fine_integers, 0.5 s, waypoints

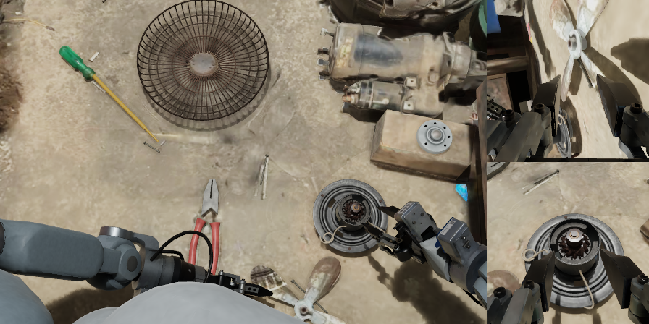R 415 -98 115, 27 65 -71, 93 -38 0, 44. L 215 38 49, 24 -88 -40, -9 39 -92, 32. Camera 87 23 1203, 29 12 -95, 39 -92 0
41461,-9784,11474,-21315,-14328,-8844,4352,21525,3759,4901,-3170,24915,-16266,3165

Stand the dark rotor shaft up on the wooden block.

42231,-7672,9337,-21283,-14308,-8855,4246,19197,4646,2755,-4503,24324,-15925,3140
